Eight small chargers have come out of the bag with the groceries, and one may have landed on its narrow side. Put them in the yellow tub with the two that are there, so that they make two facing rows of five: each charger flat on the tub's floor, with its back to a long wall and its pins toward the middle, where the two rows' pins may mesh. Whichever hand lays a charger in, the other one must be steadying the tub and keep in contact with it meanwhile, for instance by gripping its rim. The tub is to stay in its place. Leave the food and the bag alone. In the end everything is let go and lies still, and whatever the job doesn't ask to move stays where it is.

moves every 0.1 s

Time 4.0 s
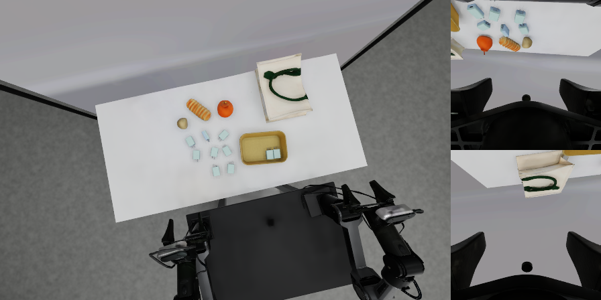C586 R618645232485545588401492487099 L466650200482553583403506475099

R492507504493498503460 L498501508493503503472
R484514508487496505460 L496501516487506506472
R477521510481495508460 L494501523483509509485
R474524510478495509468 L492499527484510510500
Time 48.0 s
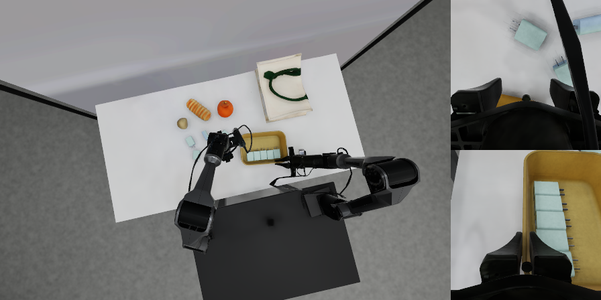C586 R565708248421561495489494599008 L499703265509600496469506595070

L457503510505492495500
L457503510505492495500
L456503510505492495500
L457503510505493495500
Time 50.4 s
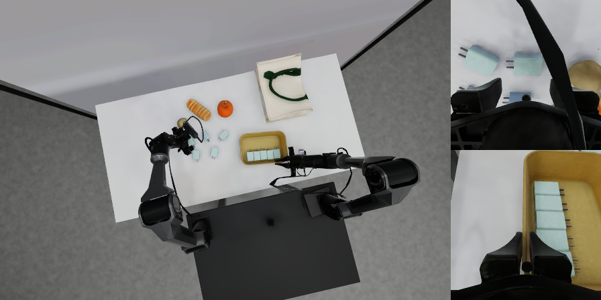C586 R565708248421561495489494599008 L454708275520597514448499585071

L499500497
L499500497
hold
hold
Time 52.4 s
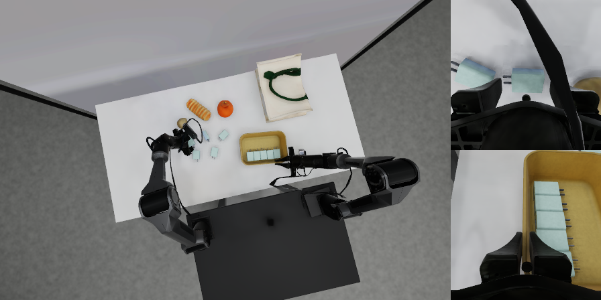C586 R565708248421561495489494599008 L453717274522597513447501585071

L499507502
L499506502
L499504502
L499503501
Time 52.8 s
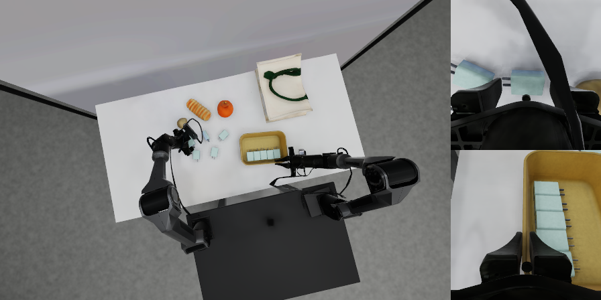C586 R565708248421561495489494599008 L453719274522597513447501585071

L499502501
L499502501
L499502501
hold
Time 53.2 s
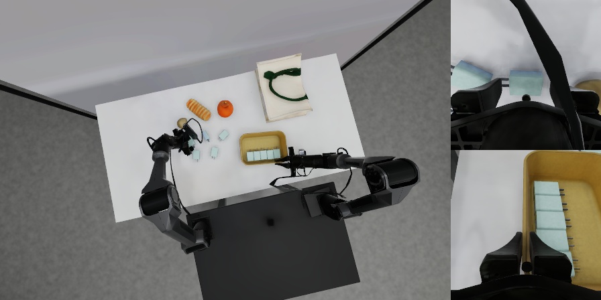C586 R565708248421561495490494599008 L452719275521597514447500585071

hold
hold
hold
L500500500499500500470
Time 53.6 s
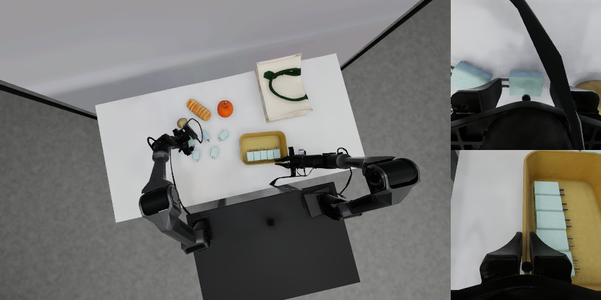C586 R565708248421561495490494599008 L452719275521597514447500585064

L500500500499500499470
L500500500500500500483
L499499501500500500493
L500499501500500500493
L500499501500500500493
L501486500
L502474500
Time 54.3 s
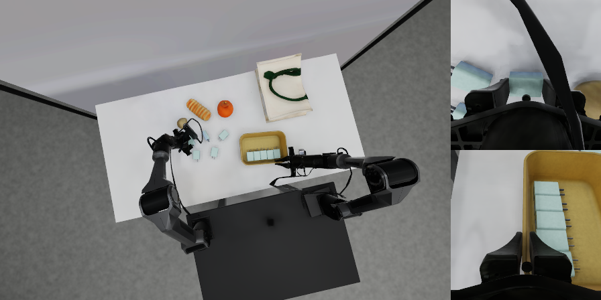C586 R565708248421561495490494599008 L452718274521597513447500585047

L515458499500501500490
L526448498500502500490
L538457498501504501504
L544472496501505501500
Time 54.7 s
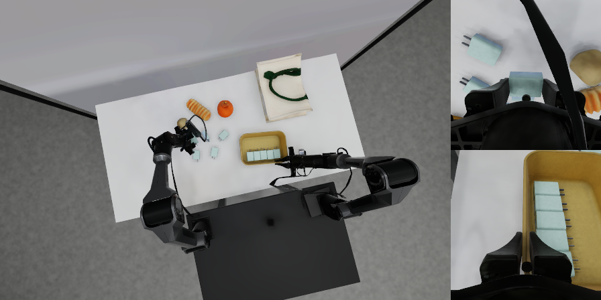C586 R565708248421561495490494599008 L460705275521597514448499585047

L545484494500505501500
L544490494500505501500
L543490496501506501500
L543489496502506501500
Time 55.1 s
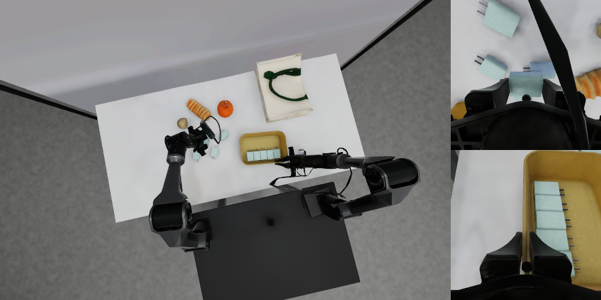C586 R565708248421561495490494599008 L475702274523597512454500589047

L529491498502504501500
L529491498503503501500
L532491499503504502500
L540490498503505502500
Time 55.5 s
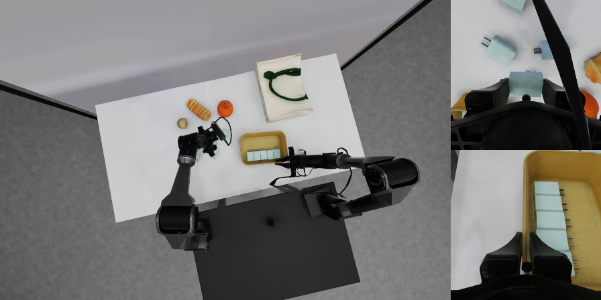C586 R565708248421561495490494599008 L486701273523597512458499591047

L529491499503504501500
L529491499503504501500
L533490499503504501500
L541489499503505501500
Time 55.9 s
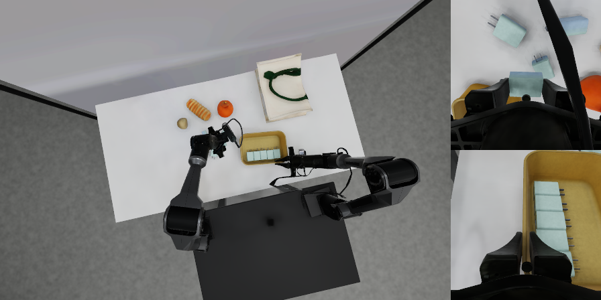C586 R565708248421561495490494599008 L497700272523597511463499593047

L545488500504506501500
L545488501504506501500
L544491500503505501500
L544494500503505500500
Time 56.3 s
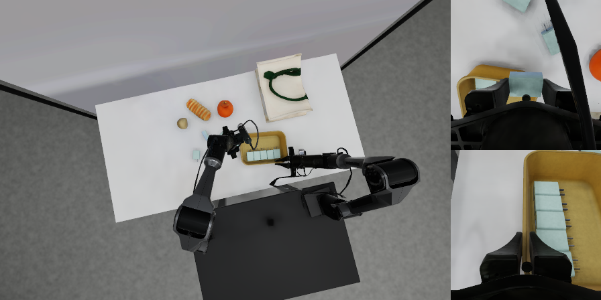C586 R565708248421561495490494599008 L512697272523596512469496595047

L544497498502505500500
L544498498502506501500
L545498498502506501500
L545497498502506501500
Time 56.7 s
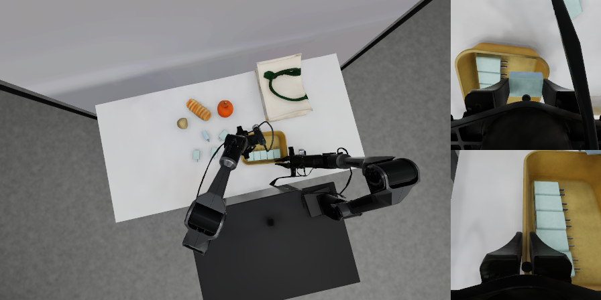C586 R565708248421561495490494599008 L527697273524596513475494597047

L544498497502506501500
L544498496502506501500
L544498496502506501500
L544497496502506501500
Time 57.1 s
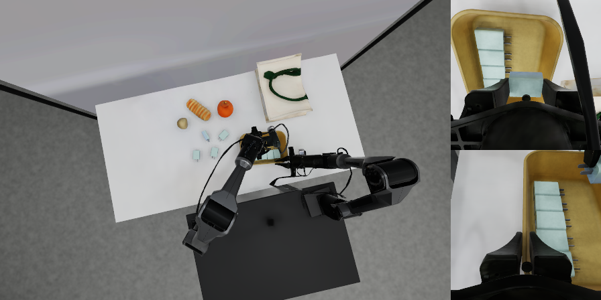C586 R565708248421561495490494599008 L542697272525596512482492598047

L544500497502505500500
L543504499502505500500
L541507499502505501500
L532513502501504501500
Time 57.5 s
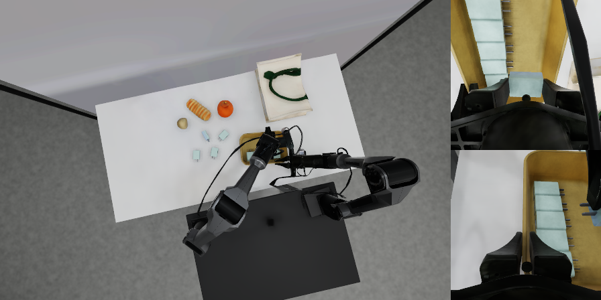C586 R565708248421561495490494599008 L556700273526596513487491599047

L522516504
L514517505
L510514505
L509510504502501500500
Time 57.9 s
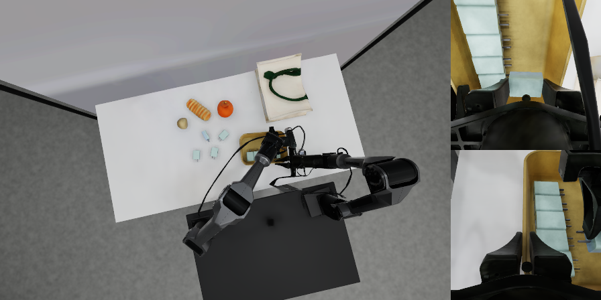C586 R565708248421561495490494599008 L560707274525596511488492599047

L508504503
L507503503
L508502505503501499500
L508502506503501499500
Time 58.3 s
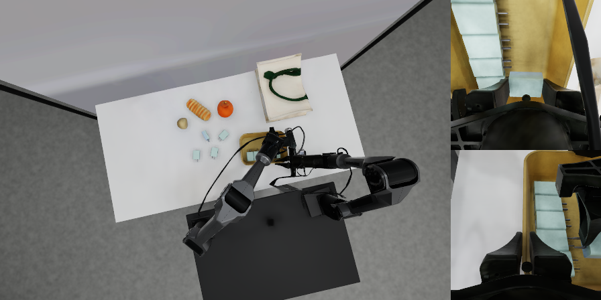C586 R565708248421561495490494599008 L561710274525596511489492599047

L508502506503501499500
L508502505503501499500
L508501504503501499500
L507498504503501499500
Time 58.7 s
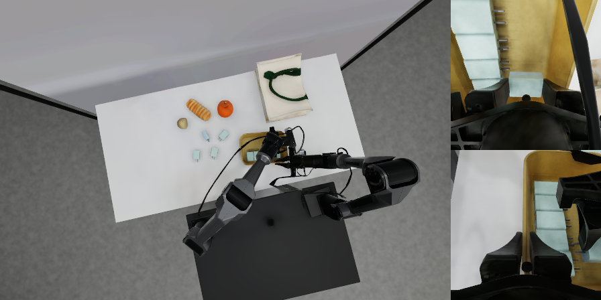C586 R565708248421561495490494599008 L562712275525596511489492599047

L506496503503501499500
L505495503503501499500
L505494503503500499500
L505494503
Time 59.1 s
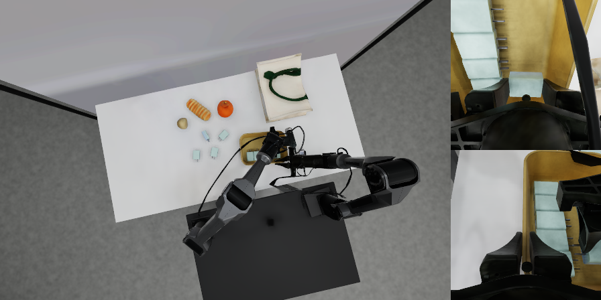C586 R565708248421561495490494599008 L562712275525596511489491599047

L504495502
L503495502
L501496502
L500496502
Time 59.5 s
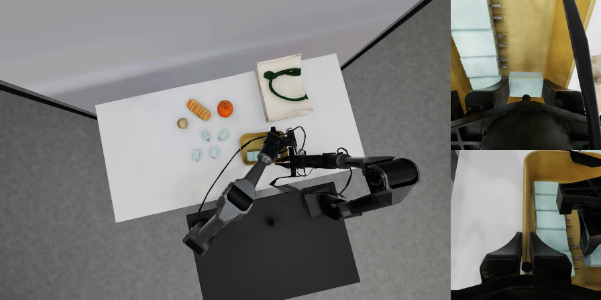C586 R565708248421561495490494599008 L563712275525596513489490599047

L500497501
L500497501
hold
hold
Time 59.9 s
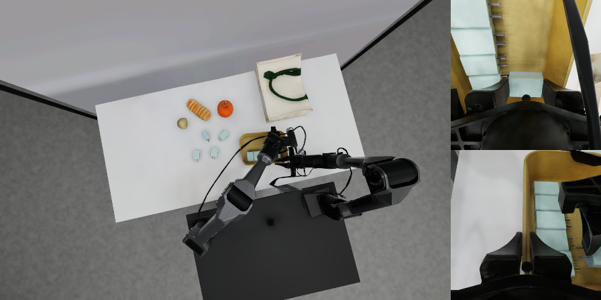C586 R565708248421561495490494599008 L563711276526596513489489599047

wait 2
L499503502
L499506504
L501509504
L501513503
L501517501
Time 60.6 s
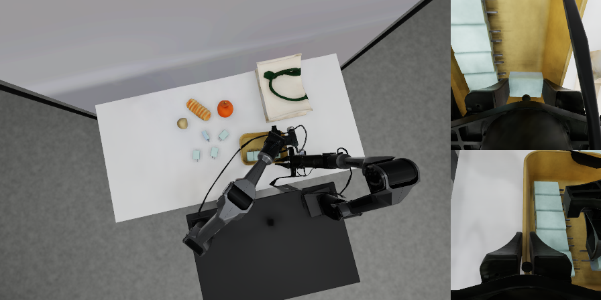C586 R565708248421561495490494599008 L564711277526595514489488599047

L501518500
L501516500
L501514499
L500513499
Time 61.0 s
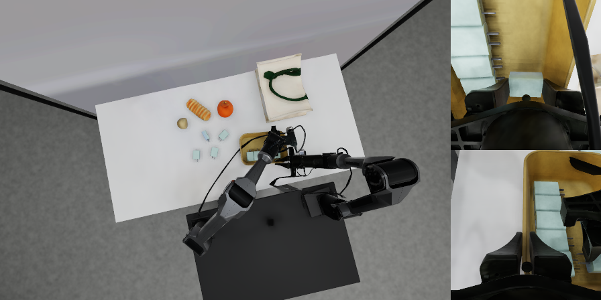C586 R565708248421561495490494599008 L564714277526596514489489599047

L500512499
L500512498
L500511498
L500511498
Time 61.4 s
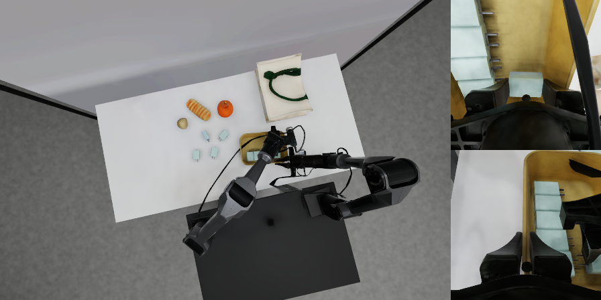C586 R565708248421561495490494599008 L565716277526595514488488599047

L499510498
L500509498
L500508498
L500508498
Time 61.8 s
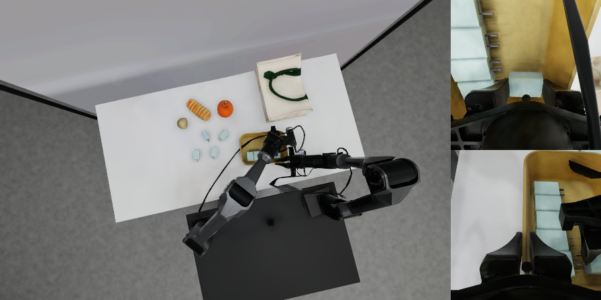C586 R565708248421561495490494599008 L565716277526596514488489599047

L499508498
L500506498499501501514
L500503499499501500507
hold
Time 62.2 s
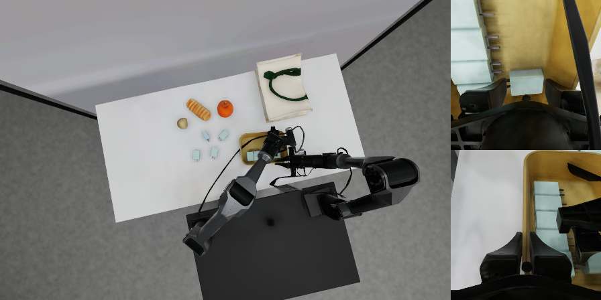C586 R565708248421561495490494599008 L565718277526596514489489599055

hold
hold
hold
hold
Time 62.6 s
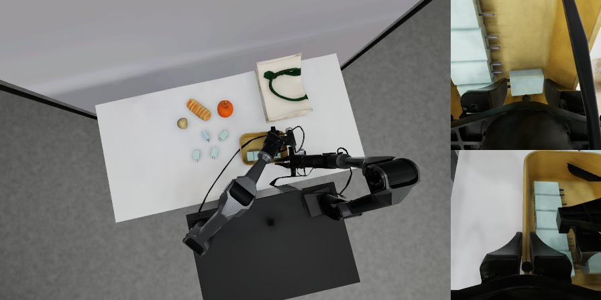C586 R565708248421561495490494599008 L565718277526596513489489599055

L496488498
L493474497
L483459491499500501500
L474447488499501502500
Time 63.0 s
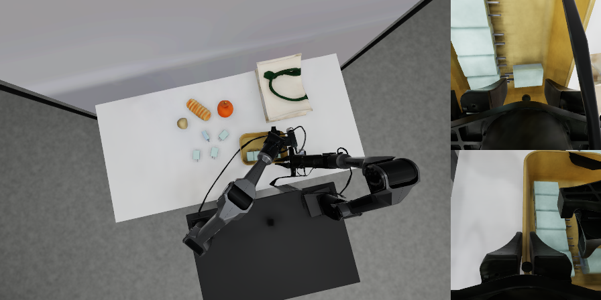C586 R565708248421561495490494599008 L563710275526596513490490599055

L463460488498503503517
L456478490498504504517
L453492491498504504509
L452499491497505504500
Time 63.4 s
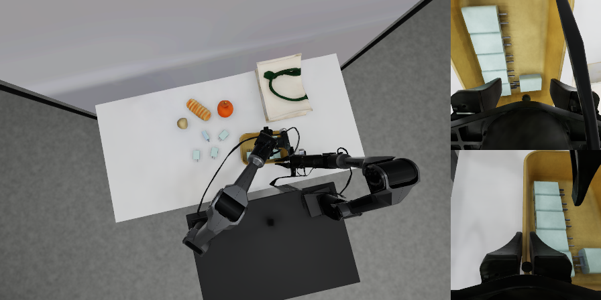C586 R565708248421561495490494599008 L549702272523597509494492599071

L454499493498505503500
L456498494499505503500
L470497496500503502500
L470497496500503502500
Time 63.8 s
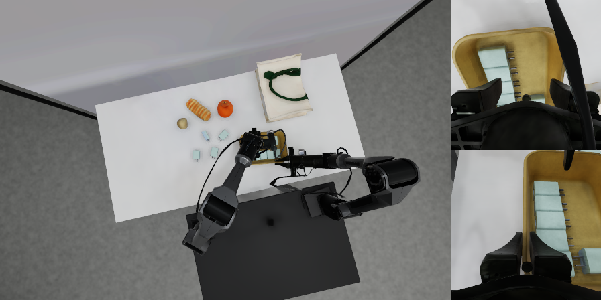C586 R565708248421561495490494599008 L536702270520598506499494600071

L465498495500504502500
L458499494499505503500
L468499496500504502500
L468499496500504503500
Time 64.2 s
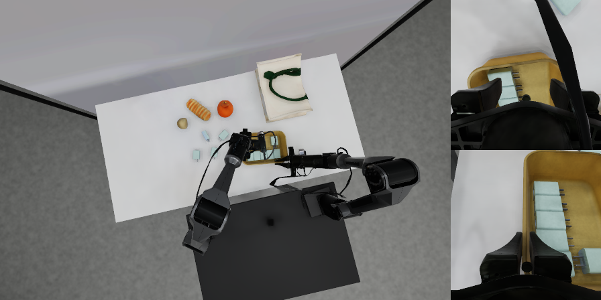C586 R565708248421561495490494599008 L525702269518598504503496600071

L464499493499504503500
L458499492499505504500
L467499494499504503500
L465502494499505504500
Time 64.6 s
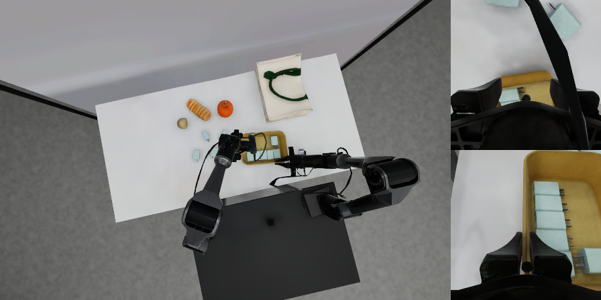C586 R565708248421561495490494599008 L514702267516599502507497600071

L461505493499505504500
L455508491499506505500
L466505493500505504500
L469506494500505504500
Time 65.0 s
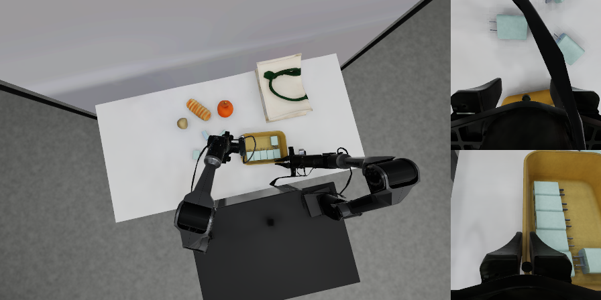C586 R565708248421561495490494599008 L503704265513599499511499599071

L471507495500504504500
L471508495500504504500
L472508495500504503500
L476506496500503503500
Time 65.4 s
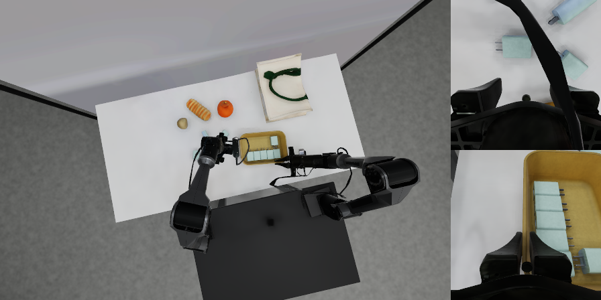C586 R565708248421561495490494599008 L495706264511599498515500599071

L484504496501503502500
L487503497
L488503496
L488502496
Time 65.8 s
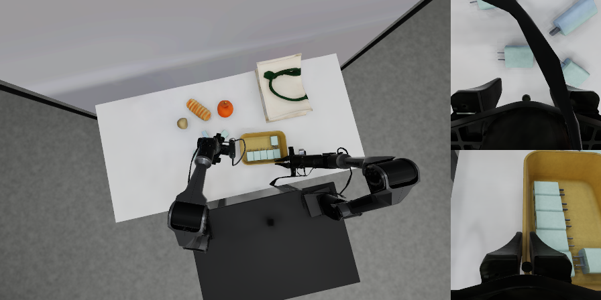C586 R565708248421561495490494599008 L492708263511599498516500599071

L488502496
L488502496
L488502496
L490502497
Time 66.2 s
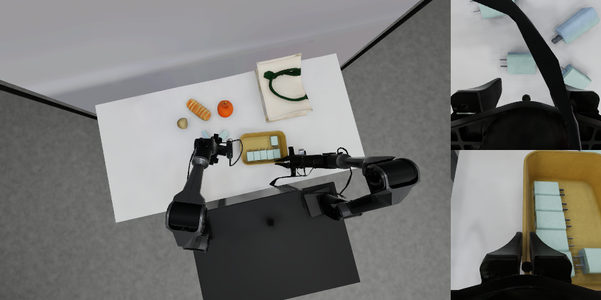C586 R565708248421561495490494599008 L489709263511599499516500599071

L493501497
L495500497
L496500496
L497500496
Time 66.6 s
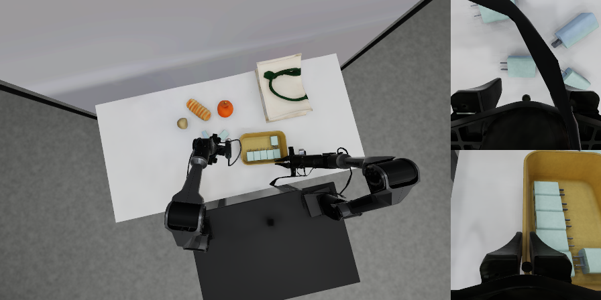C586 R565708248421561495490494599008 L488709263511599499516499599071

L497500496
L497500498
L497499499
hold
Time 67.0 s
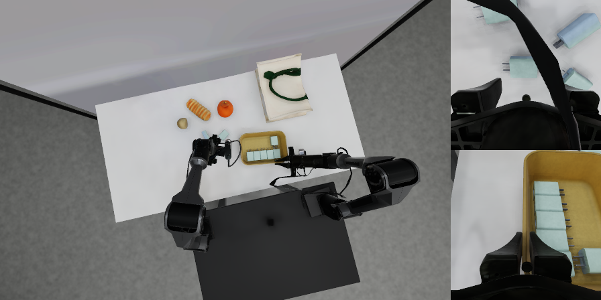C586 R565708248421561495490494599008 L487709262510599499517500599071

hold
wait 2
L498509500499500501500
L496515499
L496517499
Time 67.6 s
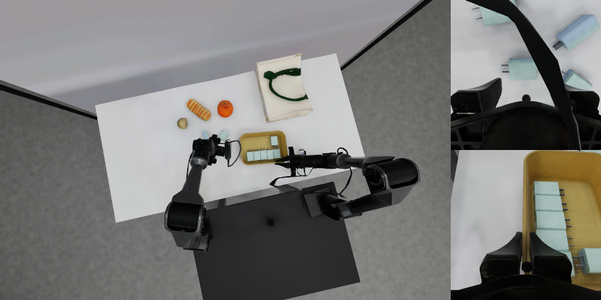C586 R565708248421561495490494599008 L487710262509600499517499599071

L496519498
L497518498
L498517498
L499514498
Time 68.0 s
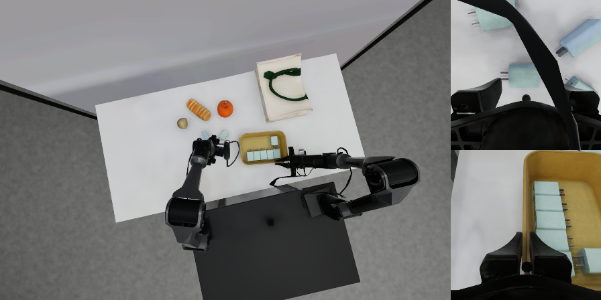C586 R565708248421561495490494599008 L486714262509600499517499598071

L500513498
L500513498
L500512498
L500511497
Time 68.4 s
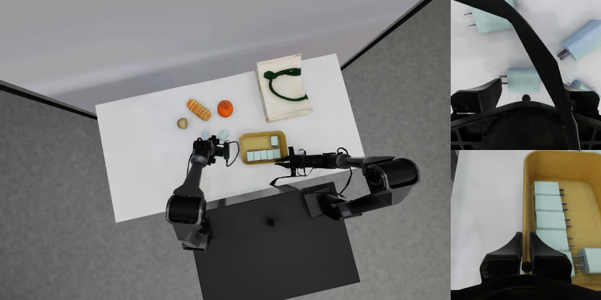C586 R565708248421561495490494599008 L485717262509600499518499598071

L501510497
L501509497
L501507498
L501506498
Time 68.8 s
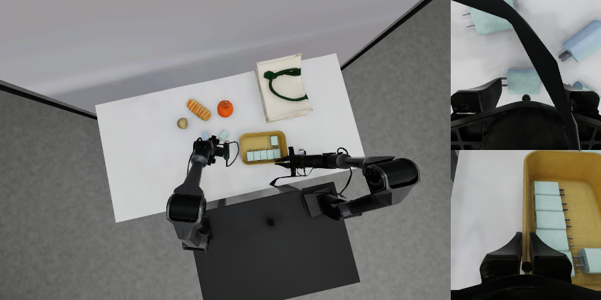C586 R565708248421561495490494599008 L485718262508600499518499598071

L501505498
L501505498
L502505498
L502504498
L502502499
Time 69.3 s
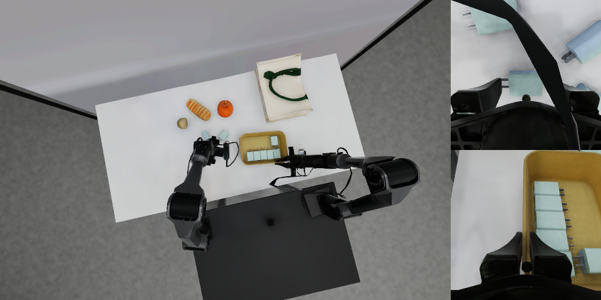C586 R565708248421561495490494599008 L485719262508600498518500598071

hold
hold
hold
hold
hold
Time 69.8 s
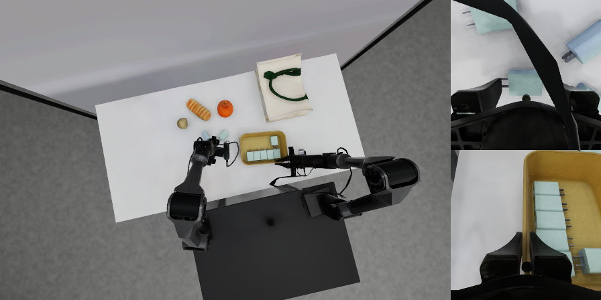C586 R565708248421561495490494599008 L486719262509600498517500599071

L500500500500500500470
L500500500500500500470
L500500500500500500482
L499500500500500500494
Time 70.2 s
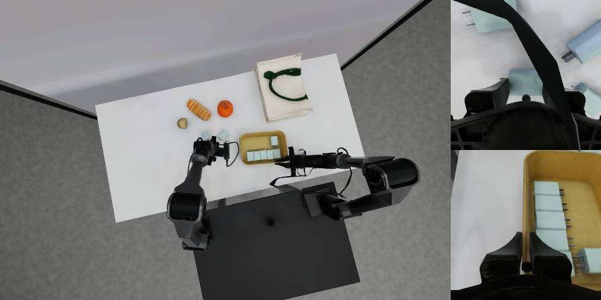C586 R565708248421561495490494599008 L486719262509600498517500599047

L499500500500500500494
L500500500500500500494
L500488499500500500504
L500476499
L507458500
L513444500500499500500
L524449503500497500500
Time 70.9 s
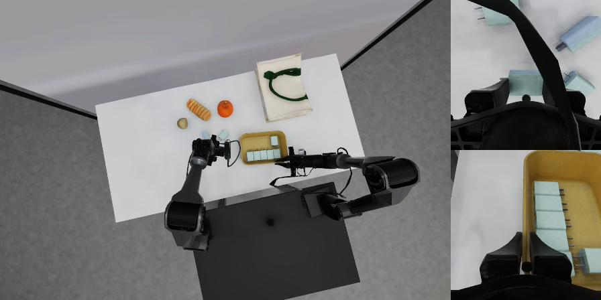C586 R565708248421561495490494599008 L488708262510599499515500599047

L533460504501497500500
L536471503501497500500
L539478504502497500500
L541481505502496500500
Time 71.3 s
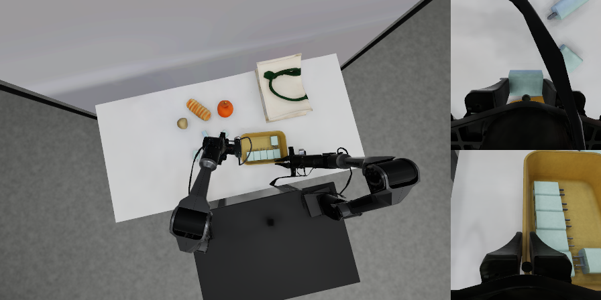C586 R565708248421561495490494599008 L500700264511599500511499599047

L541483506502496500500
L542488506502496500500
L542493505501496500500
L541495504501496501500
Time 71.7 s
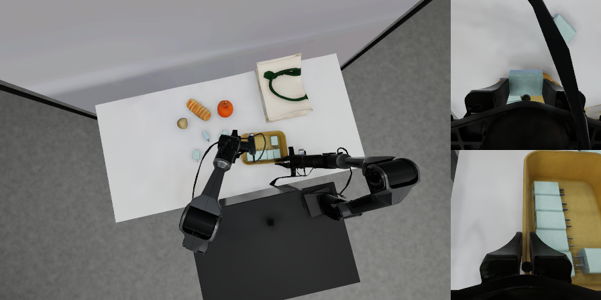C586 R565708248421561495490494599008 L514697267512599503505496600047

L541496504501495501500
L542496505502495501500
L542496505502496501500
L542495505502496500500
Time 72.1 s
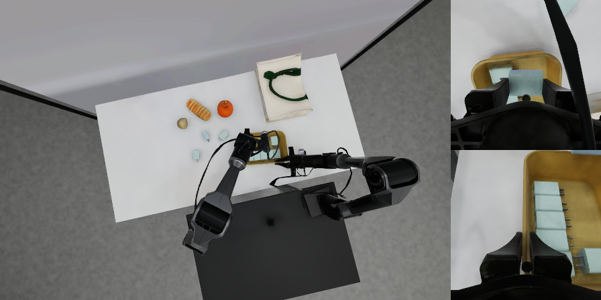C586 R565708248421561495490494599008 L528697269512599506499494600047

L542495505502496500500
L541495505502496500500
L541500506502495501500
L541505507502495501500
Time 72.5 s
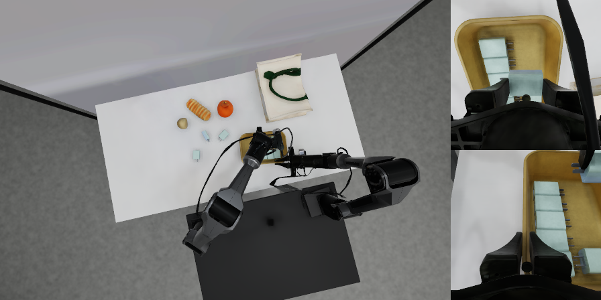C586 R565708248421561495490494599008 L542698271513599508494493600047

L538507507502496501500
L528512507502497501500
L518514506502498501500
L512514507
